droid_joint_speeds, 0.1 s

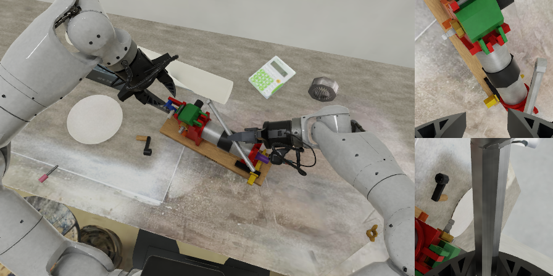R joints 38 -53 -60 -88 -44 -40 -56, 427 -29 239, -14 91 -39, -42 30 86, 12. L joints -51 -48 35 -78 127 18 85, 444 154 343, 6 -43 -90, 68 -64 35, 37. Camera 105 -29 965, 38 9 -92, 23 -97 0

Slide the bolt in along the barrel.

[-0.40, -0.45, 0.37, 0.32, 0.21, 0.05, -0.27, 1.00, 0.00, 0.00, 0.00, 0.00, 0.00, 0.00, 0.00, 0.60]
